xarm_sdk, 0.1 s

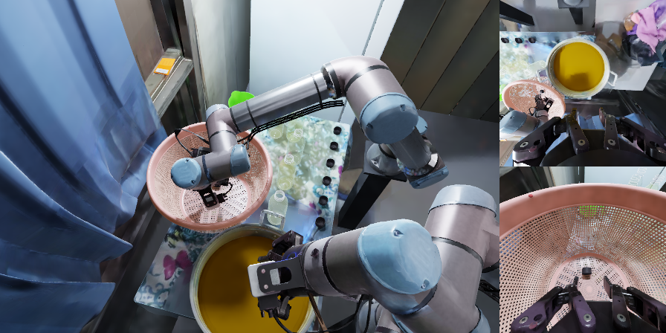R 612 6 120, 2 -47 -88, -100 -4 0, 54. L 372 358 443, 51 -2 -86, 3 100 0, 52. Camera 356 505 1036, 13 -53 -84, -97 -24 0
right.set_servo_cartesian([611.7, 5.7, 119.9, 179.7, -27.8, -87.5])
right.set_gripper_position(525)
left.set_servo_cartesian([372.1, 358.5, 442.6, -179.9, 30.6, 178.0])
left.set_gripper_position(505)

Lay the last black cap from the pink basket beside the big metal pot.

right.set_servo_cartesian([618.9, -3.4, 81.9, 179.8, -28.1, -87.0])
right.set_gripper_position(528)
left.set_servo_cartesian([372.0, 358.6, 442.7, -179.9, 30.6, 178.0])
left.set_gripper_position(503)
